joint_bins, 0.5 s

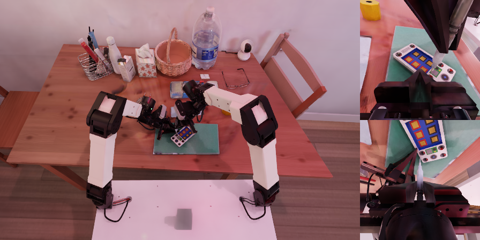R joints 35 118 89 -48 -36 -73, 296 26 95, -21 56 -80, -93 -36 -1, 11. L joints -21 124 67 -16 63 64, 311 23 25, -21 -89 -41, -97 15 17, 0. Camera -165 32 923, 51 -2 -86, -1 -100 2

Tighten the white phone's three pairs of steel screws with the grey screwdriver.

127 137 131 126 125 116 0 128 128 128 128 128 128 0
